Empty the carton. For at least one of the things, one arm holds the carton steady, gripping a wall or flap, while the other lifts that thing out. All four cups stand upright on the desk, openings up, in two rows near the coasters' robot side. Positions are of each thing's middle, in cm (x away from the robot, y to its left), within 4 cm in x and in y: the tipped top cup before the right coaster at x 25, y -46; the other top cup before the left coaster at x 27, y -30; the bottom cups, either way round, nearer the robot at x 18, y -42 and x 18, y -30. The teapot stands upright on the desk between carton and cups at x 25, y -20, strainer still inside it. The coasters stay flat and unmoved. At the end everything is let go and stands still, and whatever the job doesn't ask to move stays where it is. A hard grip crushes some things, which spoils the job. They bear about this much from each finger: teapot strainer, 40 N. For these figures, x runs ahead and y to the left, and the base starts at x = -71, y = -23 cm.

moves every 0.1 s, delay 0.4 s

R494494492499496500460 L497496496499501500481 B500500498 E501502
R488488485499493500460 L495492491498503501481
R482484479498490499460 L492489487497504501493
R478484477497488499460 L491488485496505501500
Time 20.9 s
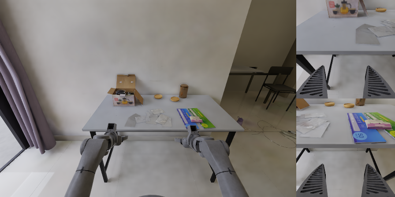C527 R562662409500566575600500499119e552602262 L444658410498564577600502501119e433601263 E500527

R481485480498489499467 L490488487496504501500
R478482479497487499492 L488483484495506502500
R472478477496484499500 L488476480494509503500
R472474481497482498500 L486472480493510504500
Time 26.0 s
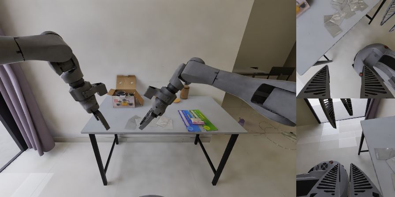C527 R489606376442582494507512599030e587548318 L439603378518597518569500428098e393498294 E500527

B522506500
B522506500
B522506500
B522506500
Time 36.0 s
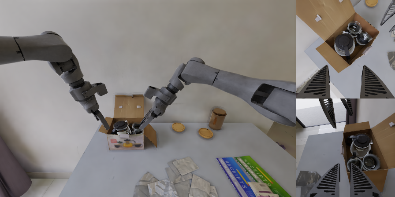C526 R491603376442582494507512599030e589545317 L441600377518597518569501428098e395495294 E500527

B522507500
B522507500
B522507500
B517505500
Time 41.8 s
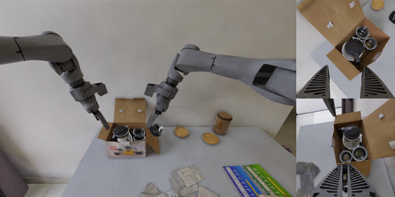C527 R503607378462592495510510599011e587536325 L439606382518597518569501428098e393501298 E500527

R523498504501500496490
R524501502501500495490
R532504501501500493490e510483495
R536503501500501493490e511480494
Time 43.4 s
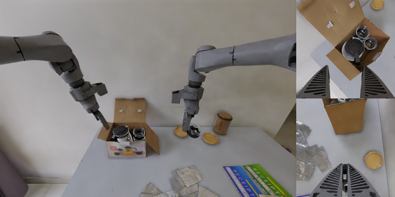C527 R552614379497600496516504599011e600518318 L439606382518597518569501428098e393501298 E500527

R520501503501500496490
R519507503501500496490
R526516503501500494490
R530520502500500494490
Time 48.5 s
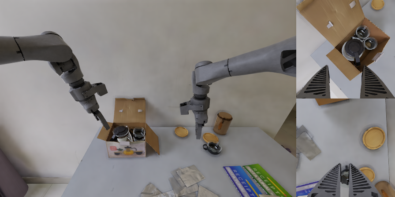C527 R566626381511599498525499597023e598519319 L439606382518597518569501428098e393501298 E500527

R470492500501506506500
R466491501501506507500
R481496499500504504500
R480496499500504503500
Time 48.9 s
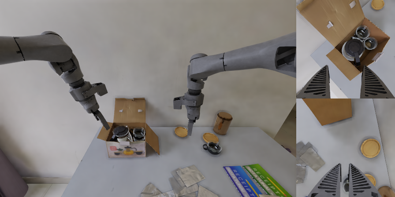C527 R556623382506600499532499595023e595519321 L439606382518597518569501428098e393501298 E500527

R470492500501506505500e490496504
R466492501501506506500e489496504
R481493503501504503500
R479494501501504504500
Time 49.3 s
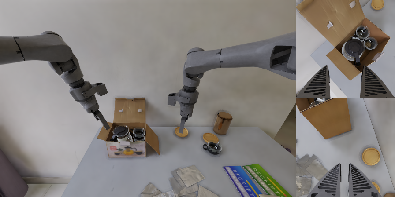C527 R544619384497600501539500592023e592520323 L439606382518597518569501428098e393501298 E500527

R470495500501505505500
R466496500501506506500e488499504
R479500498500504503500e492492502
R479496504501503503500
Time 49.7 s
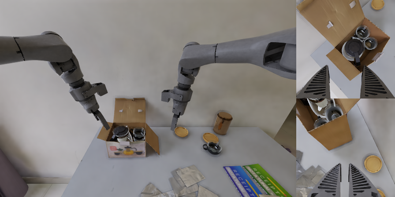C527 R532615385490599504545501589023e588519324 L439606382518597518569501428098e393501298 E500527

R469495503501504505500
R464498501501505505500
R479502498500503503500
R478504497500503503500e493494501
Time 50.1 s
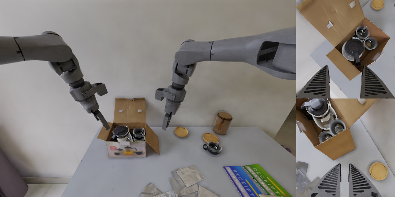C527 R522614385485599506551503586023e585520326 L439606382518597518569501428098e393501298 E500527

R469503499500504504500e489493502
R464498506502504504500
R476500502501503503500
R479504499501502503500
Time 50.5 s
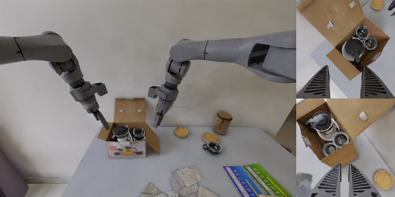C527 R510613385479597508555505583023e580522327 L439606382518597518569501428098e393501298 E500527

R477505500501502503500e492495501
R476505499500502503500e490493501
R481501503
R485501502501502501500
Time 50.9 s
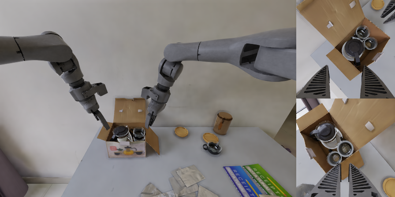C527 R498614386474596512560506580023e575521328 L439606382518597518569501428098e393501298 E500527

R492503500
R493503499
R492503499500501501500e498495500
R493503499e499494500
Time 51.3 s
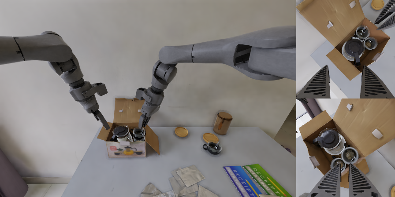C527 R490615386472595513561507579023e572521328 L439606382518597518569501428098e393501298 E500527

R494500501
R494501500500500501500
R496502500
R496503500
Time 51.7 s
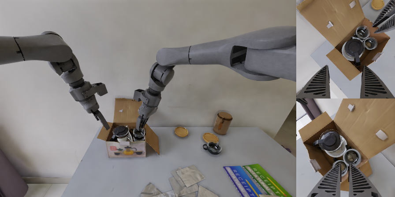C527 R487617386471595513562508578023e571521329 L439606382518597518569501428098e393501298 E500527

R496503500
R498502499e501496500
Re503495499
hold
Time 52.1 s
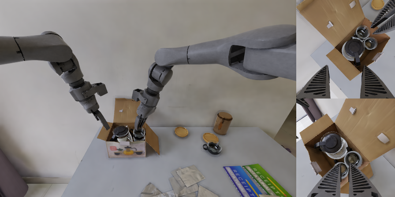C527 R485617386471595514562508578023e570520329 L439606382518597518569501428098e393501298 E500527

hold
hold
hold
hold
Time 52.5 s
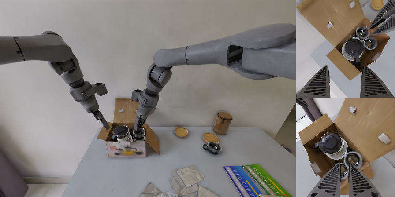C527 R484617387471595514562508578023e569520329 L439606382518597518569501428098e393501298 E500527

hold
hold
R497509501500501501500
R494517502
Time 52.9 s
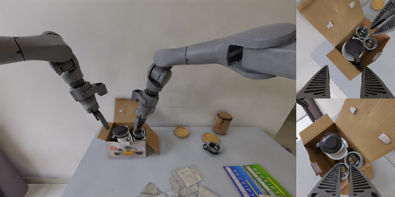C527 R484617386471595514562508578023e569520329 L439606382518597518569501428098e393501298 E500527

R494522502
R495521503
R496518502
R497514502
R498511502
R500507502
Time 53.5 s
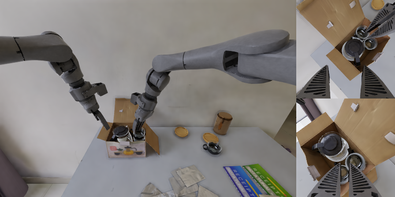C527 R481624387470594514563509577023e567523329 L439606382518597518569501428098e393501298 E500527

R500506502
R500507502
R500507502
R500507502
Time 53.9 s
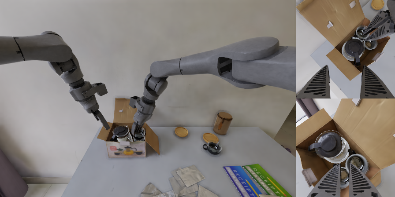C527 R480628387469594513563509577023e565526329 L439606382518597518569501428098e393501298 E500527

R499507502
R500507502
R501505502
R501503501
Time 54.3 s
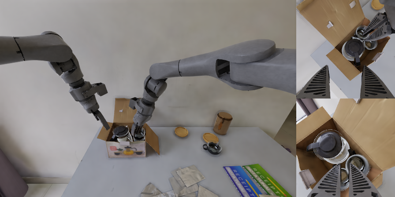C527 R479630388469594514563509577023e564528329 L439606382518597518569501428098e393501298 E500527

R501501501
R502501501
R502501501
R501501501
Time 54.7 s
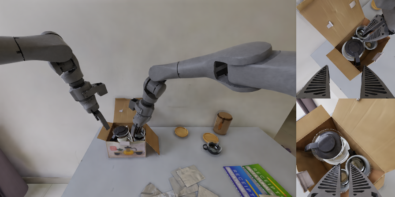C527 R479631388469594513563509577023e563529329 L439606382518597518569501428098e393501298 E500527

R501501501
hold
hold
hold
R500500501500500500477
R500500501500500500477
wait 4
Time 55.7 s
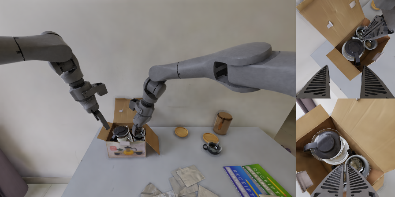C527 R479632388470594514563509577003e563529329 L439606382518597518569501428098e393501298 E500527

R499488499
R498476498
R496465498
R497461500
R498460501 Le504488499
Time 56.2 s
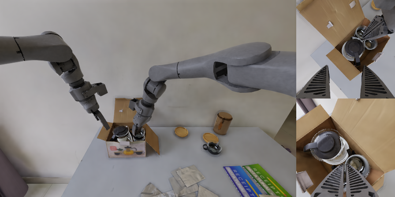C527 R480631388470594514563509577003e563528329 L439606382518597518569501428098e393501298 E500527

R499474501 Le505486499
R509477500500501500498 L502491507
R518474497500502499498
R521470500500502499498 L499504498
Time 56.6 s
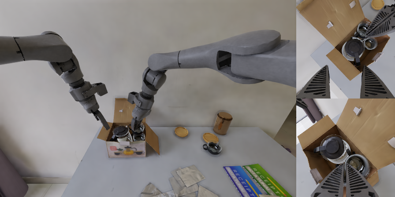C527 R479619387470595513563509577003e563522329 L439607381518597517569500428098e393500298 E500527

R527482500500503499498 L499502499
R532494499500503498498 Le506487499
R536501499499503498498 Le506486499
R525501500499503499498 L501492506
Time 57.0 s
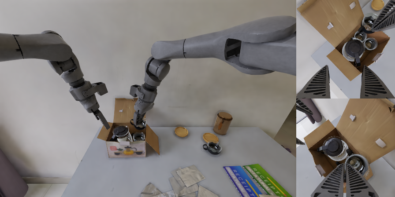C527 R485609387472595514564508576003e568516328 L439606382518597518569501428098e394497298 E500527

R526501500500503498498e516489495 L503503500
R531502498500503498498e520487493 L506507500
R533499501500503498498 L509507500e510491507
R521498500 L506506500e510489505
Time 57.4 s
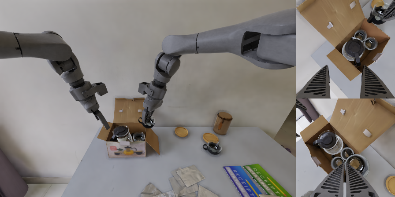C527 R497608387474596514568507573003e576512327 L439605382518597518569501427098e396495298 E500527

R524501499500502499498 L506502504
R532503499499503498498 L507503503
R538503500500504498498 L508506502
R525501500 L506505501
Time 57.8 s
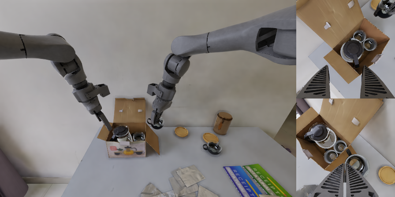C527 R508609386478596514570506571003e583510324 L442608382518597518569500427098e398494300 E500527

R525501500500503499498e512492493 L505506501
R531503500499503498498e513492492 L507506502e511491506
R533501501500503498498 L509507502e513490507
R522500501 L504502504
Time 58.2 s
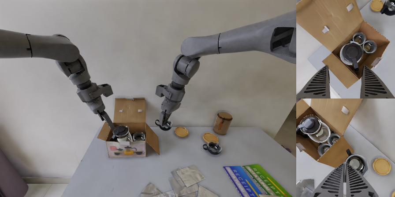C527 R521611385481597514573505568003e590509322 L445609384518597518569501427098e400493302 E500527

R523506499500502499498 L503503503
R529513499499503498498 L505506502
R532516498499504498498 L507507502500500500500
R519510498 L504505502
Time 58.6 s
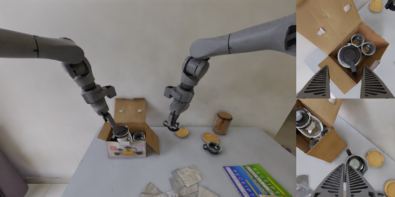C527 R532613385484598514576503565003e595509319 L449610385518597518568501427098e403492304 E500527

R515517499 L503505502e511493505
R517526500500501499498e506508498 L506505503e513493506
R519532497499502499498e506510498 L506503506
R509518500 L502503504
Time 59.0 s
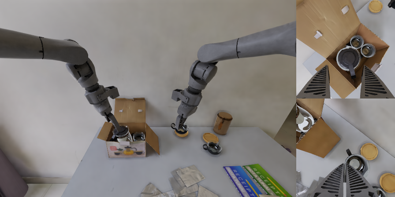C527 R542617385487598514578502563003e600510317 L452612385518597518568501427098e405492306 E500527

R503519499 L501504502
R502523500 L502504502
R503524498499501500498 L502504502
R502519498 L501503502
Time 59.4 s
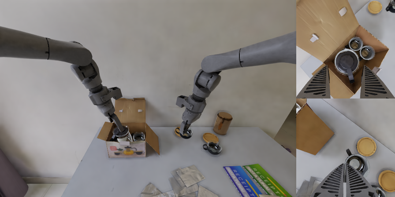C527 R549627385489598514579500561003e602514316 L456614386519597518568500426098e408492308 E500527

R502516499 L500503502
R502510501 L498502502
R501508501 L497501502
R500507501 L496501501
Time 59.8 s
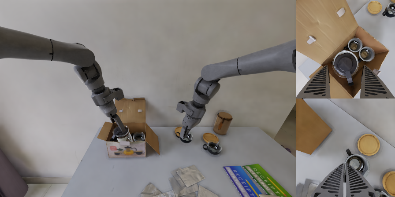C527 R550636384488598514579501561003e603518316 L458615387519597518568500426098e409492309 E500527

R500507500 L496501501
R501506501 L496501501e506492500
R501506501 L496501500e506492500
R501506500 L497497503
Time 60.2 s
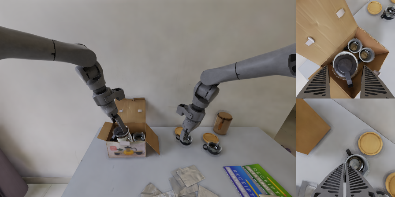C527 R550639384488598514580501561003e603520317 L459615387519597518568501426098e410492310 E500527

R500506500 L497500501
R500505501 L497502500
R501503501
hold
